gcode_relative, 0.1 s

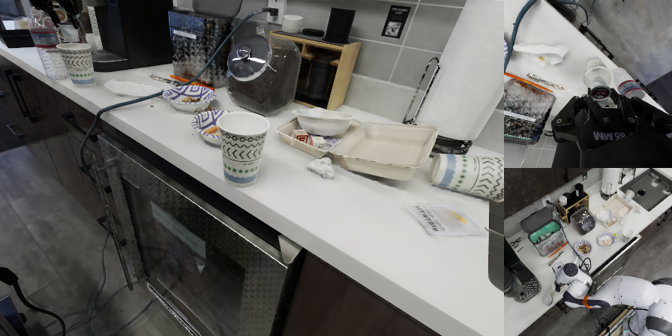R 514 236 176, 27 20 -94, -61 79 0, 50. Camera 200 -692 299, 67 49 -56, 64 -77 9

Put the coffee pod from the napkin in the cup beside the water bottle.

G91 G1 X-0.1 Y0.0 Z-9.1 A0.0 B0.0 C0.0 S10.2
